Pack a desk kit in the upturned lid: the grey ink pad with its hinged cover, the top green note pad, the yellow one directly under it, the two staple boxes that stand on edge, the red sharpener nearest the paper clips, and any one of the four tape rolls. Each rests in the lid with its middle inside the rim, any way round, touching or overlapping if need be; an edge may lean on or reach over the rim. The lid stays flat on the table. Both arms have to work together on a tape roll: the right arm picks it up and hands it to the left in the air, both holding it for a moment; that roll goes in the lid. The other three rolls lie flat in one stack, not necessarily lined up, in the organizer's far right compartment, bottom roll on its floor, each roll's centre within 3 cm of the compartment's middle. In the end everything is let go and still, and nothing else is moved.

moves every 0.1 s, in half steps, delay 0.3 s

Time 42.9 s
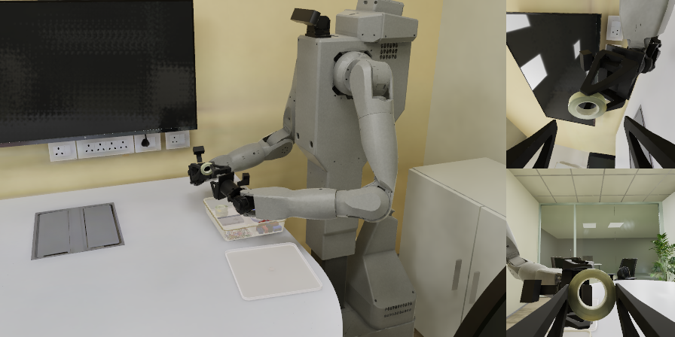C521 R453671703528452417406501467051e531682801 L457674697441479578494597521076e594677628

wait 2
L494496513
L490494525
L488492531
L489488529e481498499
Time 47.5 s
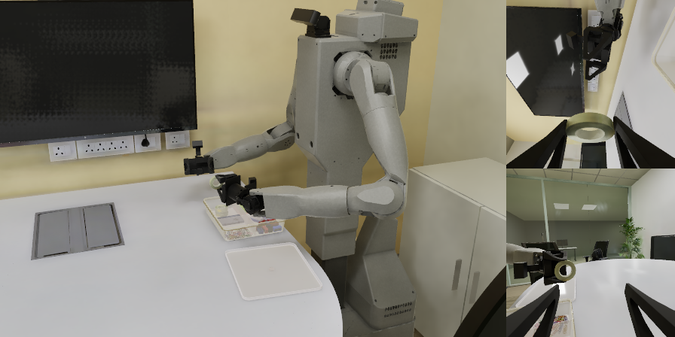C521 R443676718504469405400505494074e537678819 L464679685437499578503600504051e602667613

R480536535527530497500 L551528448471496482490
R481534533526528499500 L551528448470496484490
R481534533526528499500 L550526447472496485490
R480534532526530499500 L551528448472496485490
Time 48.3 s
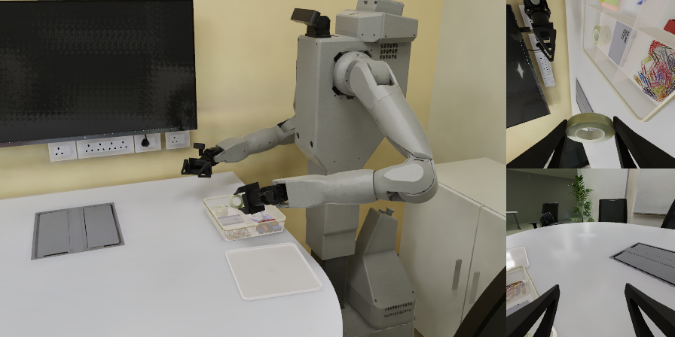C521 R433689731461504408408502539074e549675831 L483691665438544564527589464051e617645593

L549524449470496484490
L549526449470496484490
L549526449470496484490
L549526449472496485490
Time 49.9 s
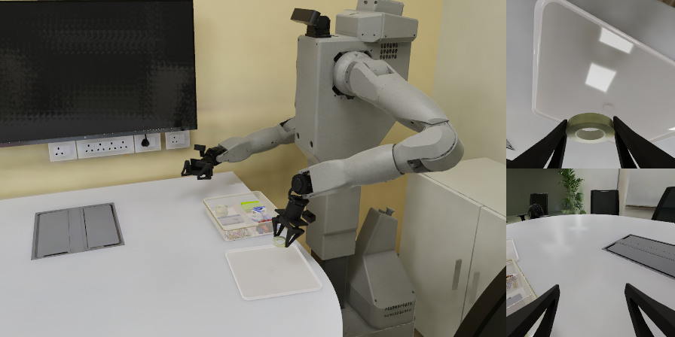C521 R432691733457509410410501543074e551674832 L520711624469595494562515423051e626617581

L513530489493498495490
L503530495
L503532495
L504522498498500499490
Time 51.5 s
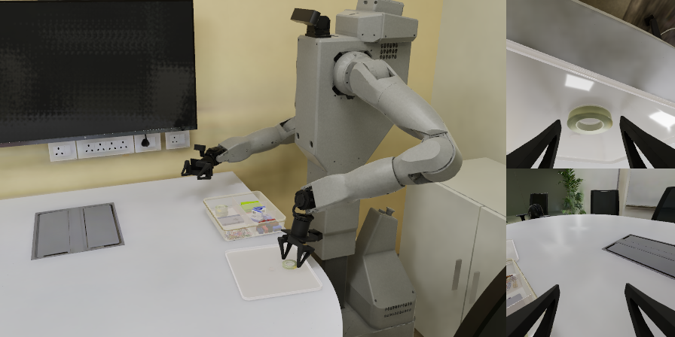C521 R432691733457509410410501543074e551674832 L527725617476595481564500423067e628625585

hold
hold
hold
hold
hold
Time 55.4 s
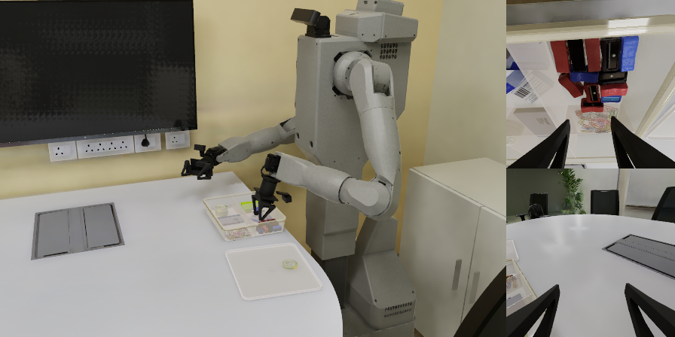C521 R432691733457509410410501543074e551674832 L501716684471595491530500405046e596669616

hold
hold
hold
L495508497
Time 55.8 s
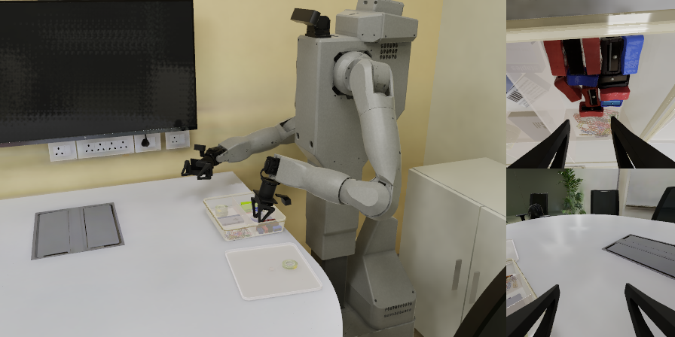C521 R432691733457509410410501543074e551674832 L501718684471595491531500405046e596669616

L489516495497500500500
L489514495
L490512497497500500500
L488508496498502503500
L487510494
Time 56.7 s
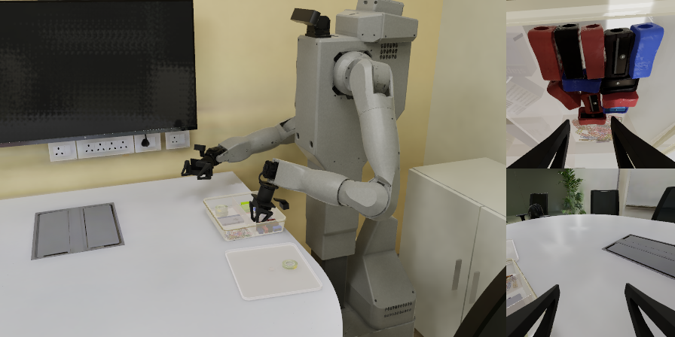C521 R432691733457509410410501543074e551674832 L499722683470595489531499405046e596670617

L495510497
L497506498
L498504499
L501504498
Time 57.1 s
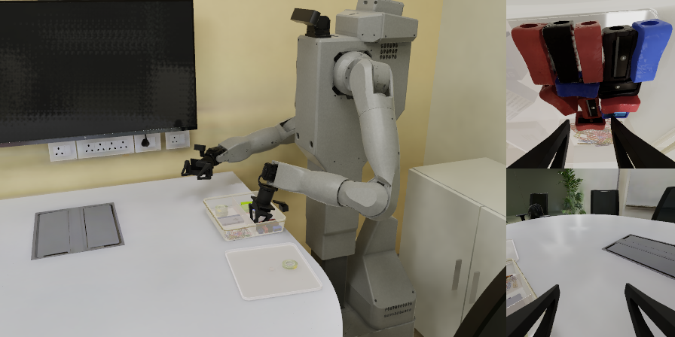C521 R432691733457509410410501543074e551674832 L498724683470595489531499405046e596670617

L500504497
L500504497498500499477
L501504498498500499477
L502504501500500500489
L500504503500500500493
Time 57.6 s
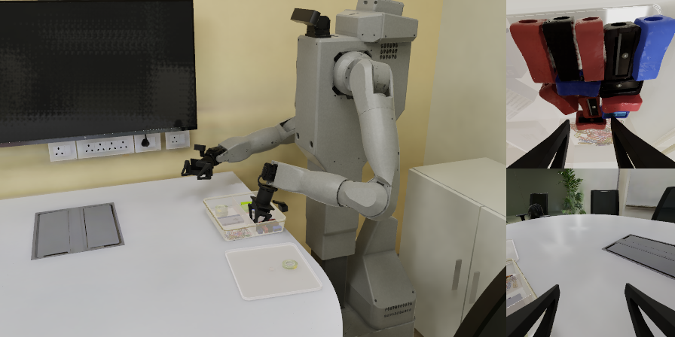C521 R432691733457509410410501543074e551674832 L497724683469594489531498405041e595670617

L500504503501500498493
L502502501501500498493
L502502501
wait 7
L506486502
L510468503
L513448502
L509432501
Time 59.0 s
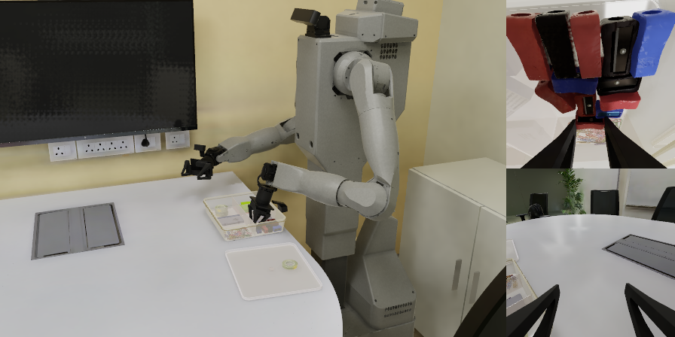C521 R432691733457509410410501543074e551674832 L497724682469594488531498405032e595670617

L499428480500496503490
L493428465500494503490
L486452441498488503490
L485478428496486502490
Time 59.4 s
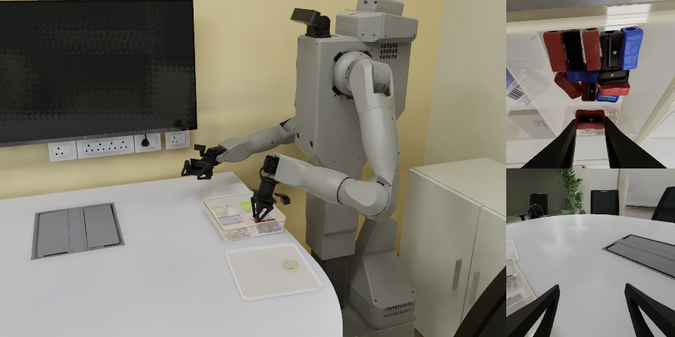C521 R432691733457509410410501543074e551674832 L500716684471595490531499405031e595669616

L487494422497484500490e506464457
L488498420497484500490e507462456
L484492415496484502490
L485494418497484500490
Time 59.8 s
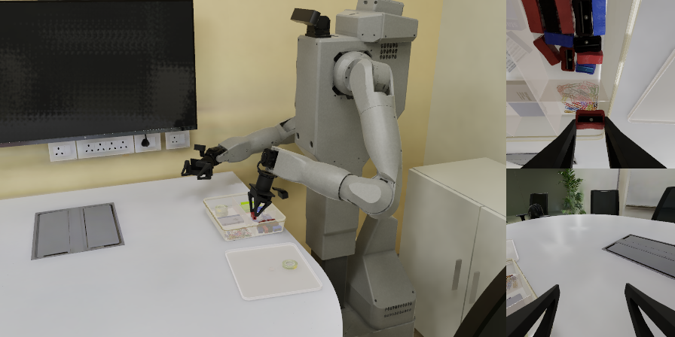C521 R432691733457509410410501543074e551674832 L497708674471595487538499407031e596665611

L487496422500484500490
L487496422497482500490
L485494421497482500490
L487496425497484500490
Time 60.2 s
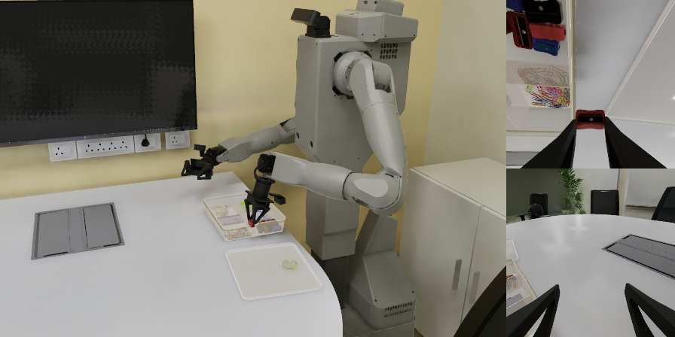C521 R432691733457509410410501543074e551674832 L495709659473595484547499412031e597660604

L487500425499484502490
L486506424499484502490
L491524440498488499490e503484485
L497538456498492499490e502492494
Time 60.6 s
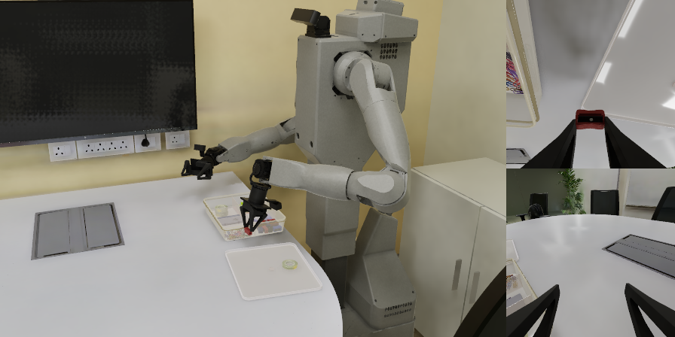C521 R432691733457509410410501543074e551674832 L492709645475595481557499418031e599656600

L497526476
L498522489
L500524497
L500526500
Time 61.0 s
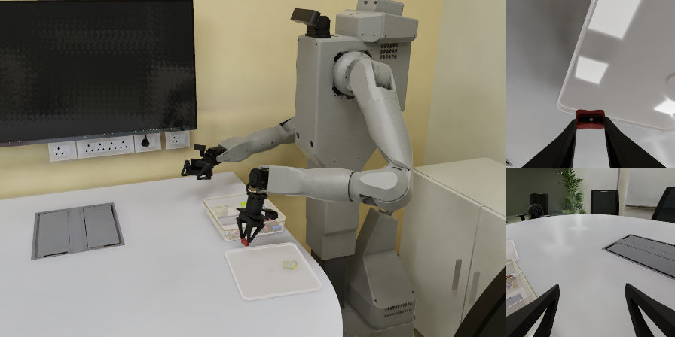C521 R432691733457509410410501543074e551674832 L489714634476595479562499422031e600653598

L503518502
L502510501
L497508500
L498512499
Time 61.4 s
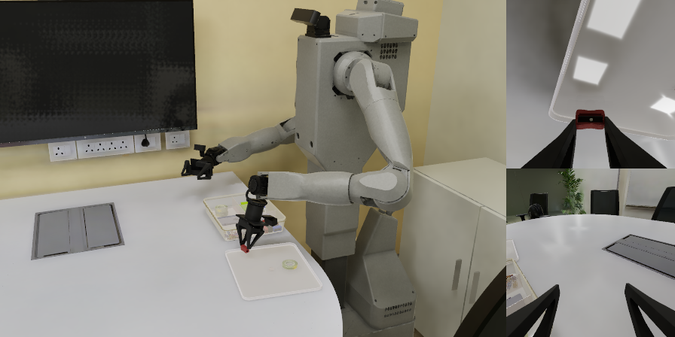C521 R432691733457509410410501543074e551674832 L489719633476595479563498422031e600654598

L500514500
L500512503
L502512501
L499506502
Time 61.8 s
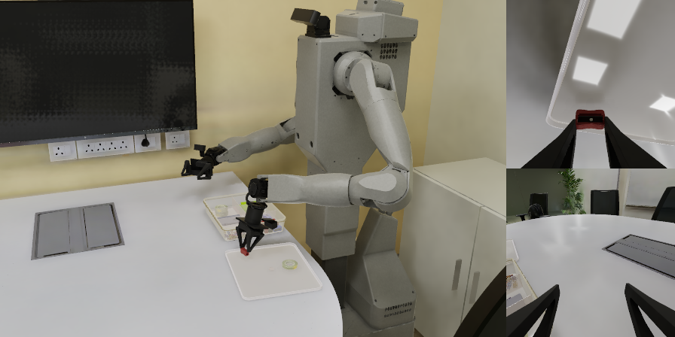C521 R432691733457509410410501543074e551674832 L489722633476595479563499422031e600655599

L500500500497498500519
L502500501497498500519
L502500501500498500515
hold
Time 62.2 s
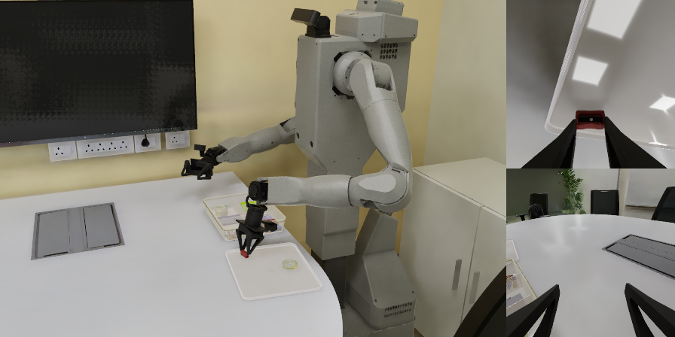C521 R432691733457509410410501543074e551674832 L489724633476595479563499422033e600655600

L500496500
hold
hold
hold
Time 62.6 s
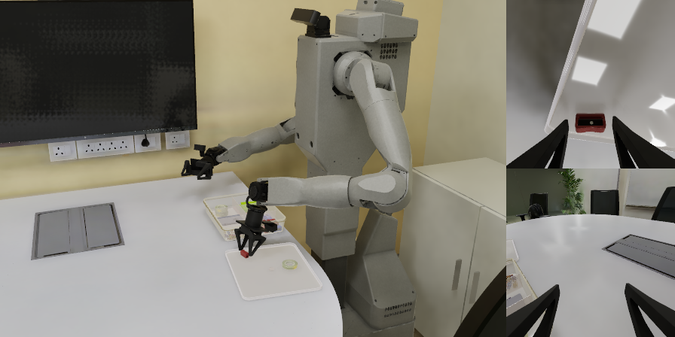C521 R432691733457509410410501543074e551674832 L489724633476595479563498422049e600656600

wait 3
L493468503500502500500
L487436505501504498500
L479436529505512493500
L473448545505518489500
L477468560508522486500
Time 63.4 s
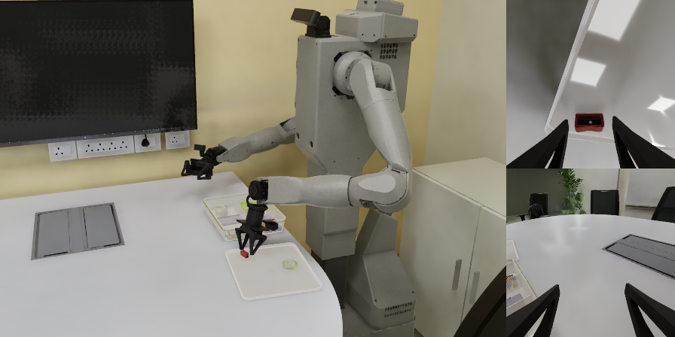C521 R432691733457509410410501543074e551674832 L490722635478595479563498423050e599656600

L477478577512522486500
L478482573511518488494
L477484570507516490494
L476486569505514493500e441506514
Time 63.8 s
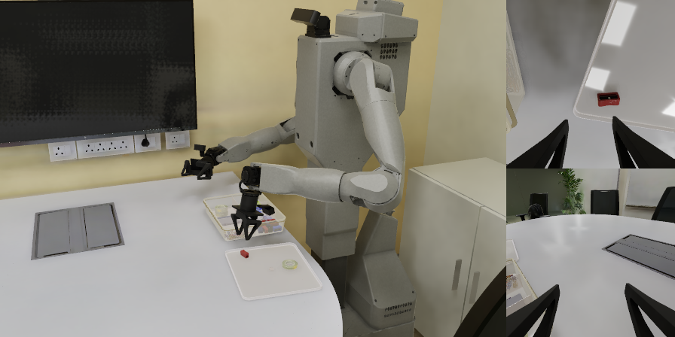C521 R432691733457509410410501543074e551674832 L487713643484598485554496416050e592656601

L476488571505512493500e437500512
L475486566503508495500
L472484561502506497500
L475492570504506498494
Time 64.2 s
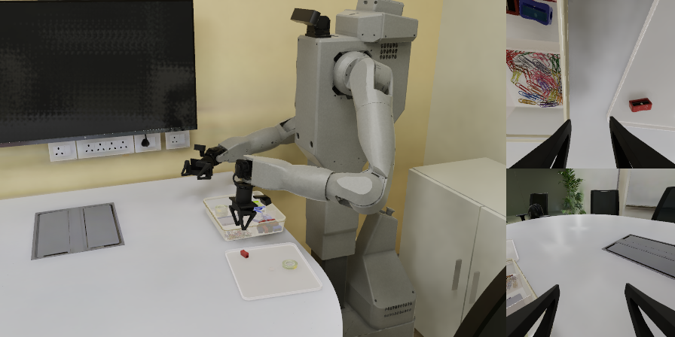C521 R432691733457509410410501543074e551674832 L485712658491599492543497410043e582660605

L480496574504506498494e438494515
L481498575502506497500e434486510
L474490568501504498500
L464484558502502501492
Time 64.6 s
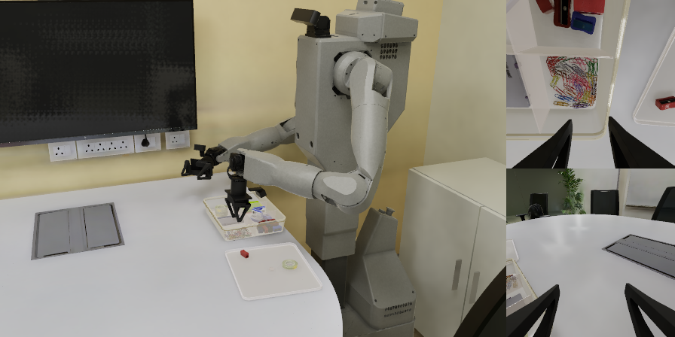C521 R432691733457509410410501543074e551674832 L482710671494600494540497408039e572662610

L473490569503504500492e437490524
L481498572502504497495e433484519
L477496570501506498500
L466496562
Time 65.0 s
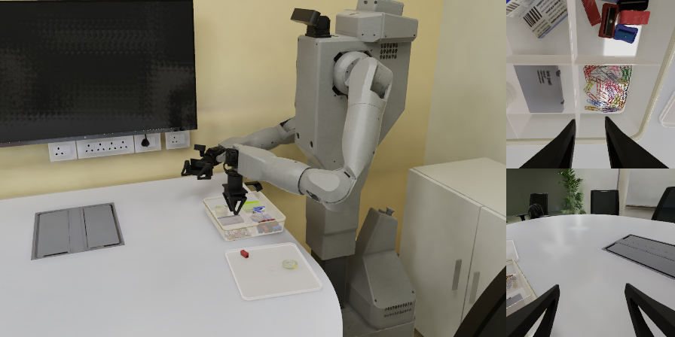C521 R432691733457509410410501543074e551674832 L479709684496600496537498407031e562661615

L477510557502504501500e448488525
L489516536e455476505
L492522511
L477516491
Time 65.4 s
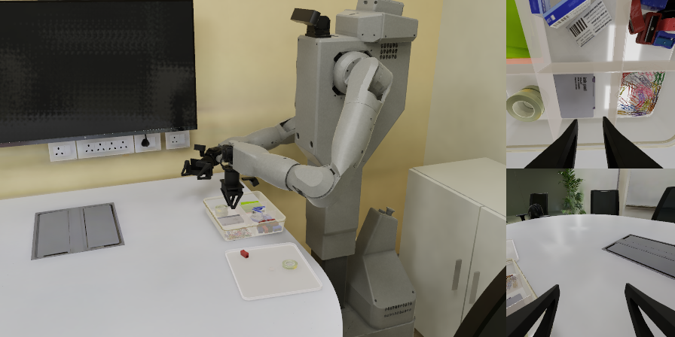C521 R432691733457509410410501543074e551674832 L476710698498600498534499406028e552660620

L487526494
L497518498e483480490
L502518504e479478488
L493510495
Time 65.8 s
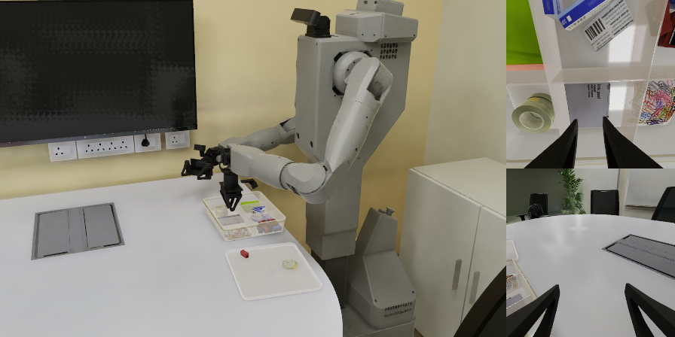C521 R432691733457509410410501543074e551674832 L475715701498600498534498406028e547658621

L479504488
L489512492
L495514497e489488495
L497516498e487486494
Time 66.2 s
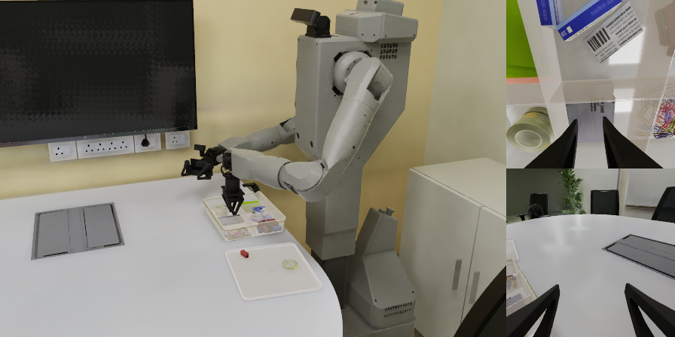C521 R432691733457509410410501543074e551674832 L476719702500600498532498405028e546656620

L496508495
L487498494
L491496496
L493498495
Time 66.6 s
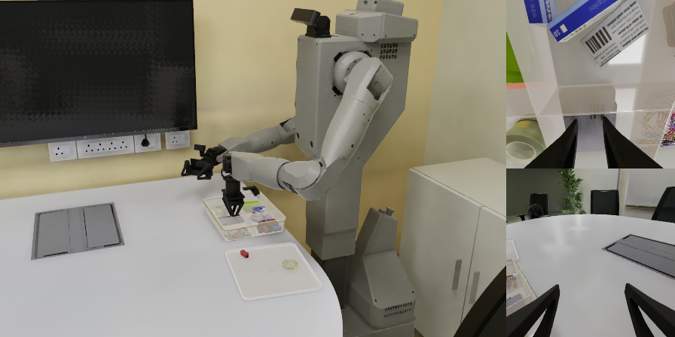C521 R432691733457509410410501543074e551674832 L477723702500600498532498405028e545655619

L495500497
L495500497
L495498497
L497498498
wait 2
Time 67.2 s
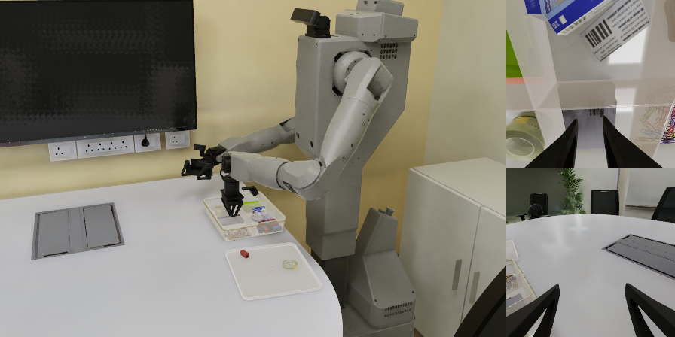C521 R432691733457509410410501543074e551674832 L476722702500600498533498405028e544655619

hold
L494512498
L487524498
L491528496
L499522502
L504512505
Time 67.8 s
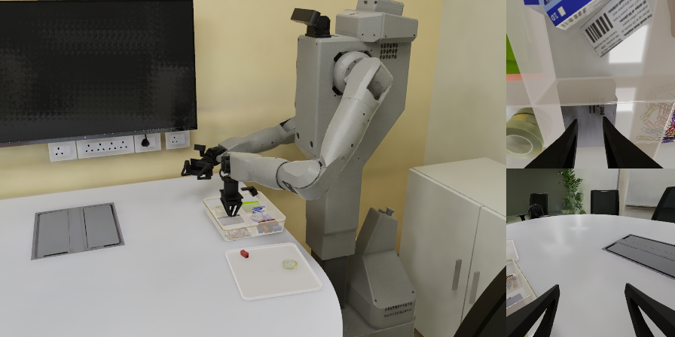C521 R432691733457509410410501543074e551674832 L475723701499600498533498406028e544655619

L505512503
L509510494
L511510488
L511510491
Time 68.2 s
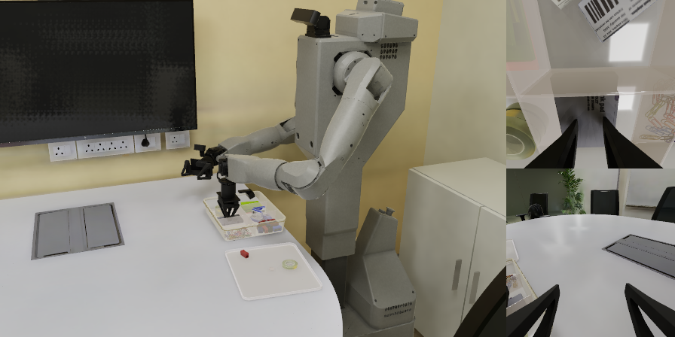C521 R432691733457509410410501543074e551674832 L472725700498600498534499406028e544655620

L514510488e503490485
L514510483e504490483
L516510482
L515510479
L515510479
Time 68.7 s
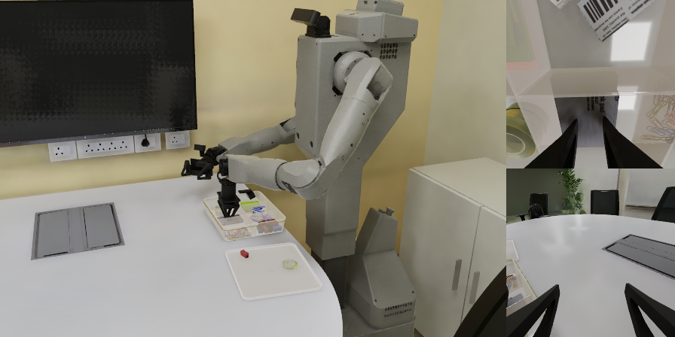C521 R432691733457509410410501543074e551674832 L472725700497600499533500406028e544654619

L514510480
L512510486
L511510491
L510510493
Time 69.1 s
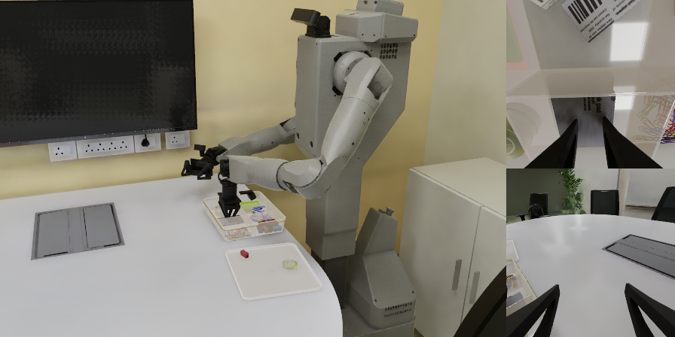C521 R432691733457509410410501543074e551674832 L473725698497600499533500406028e545653617

L510510493
L510508493
L510508493
L509508494
L509508494
L508508496
L508508496
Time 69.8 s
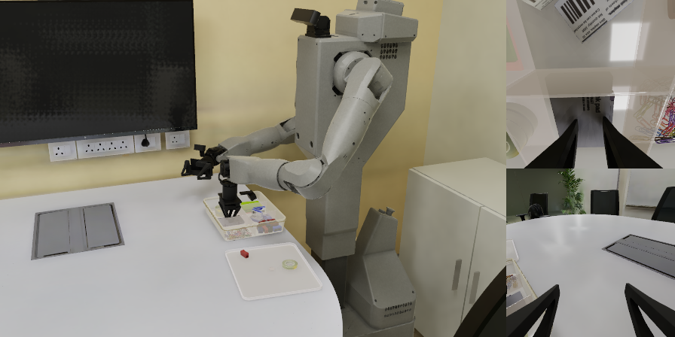C521 R432691733457509410410501543074e551674832 L473725697497600499533500406028e545653616

L509508491
L511508488
L510508490
L509508491
L506508495
L508508496
L506492495
